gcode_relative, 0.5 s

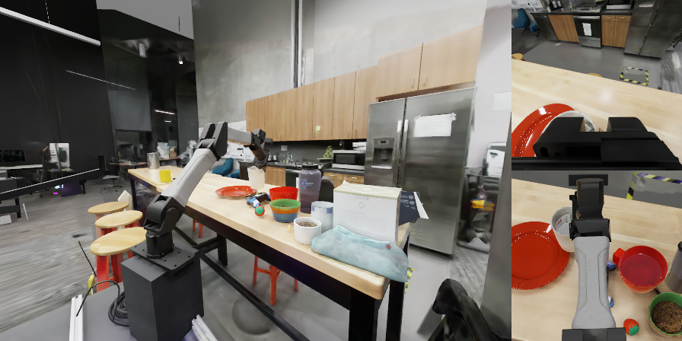R 646 23 147, 82 12 -56, 8 -99 -9, 7. Camera -266 -468 292, 85 51 -13, 51 -86 -3

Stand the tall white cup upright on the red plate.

G91 G1 X1.3 Y70.8 Z-2.5 A0.0 B-0.9 C6.9 S0.0
